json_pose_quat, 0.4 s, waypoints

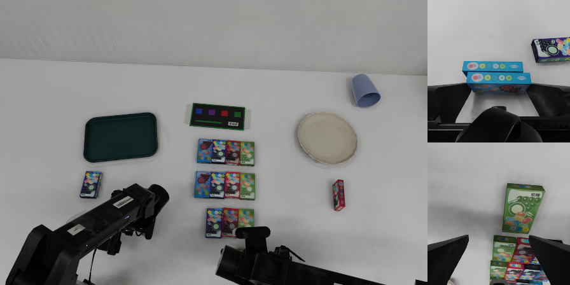R 142 -90 48, 37 -4 -93, -6 100 -7, 87. L 214 322 24, 6 71 -71, 100 -8 1, 81. Camera 18 18 883, 48 1 -88, 4 -100 1
{"right": {"position": [0.142, -0.090, 0.048], "rotation": [0.190, -0.038, 0.981, -0.026], "gripper": 0.087}, "left": {"position": [0.214, 0.322, 0.024], "rotation": [0.258, -0.678, -0.627, -0.284], "gripper": 0.081}}

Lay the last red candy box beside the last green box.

{"right": {"position": [0.173, -0.140, 0.059], "rotation": [0.110, -0.165, 0.976, -0.086], "gripper": 0.088}, "left": {"position": [0.212, 0.297, 0.045], "rotation": [0.203, -0.696, -0.651, -0.225], "gripper": 0.076}}
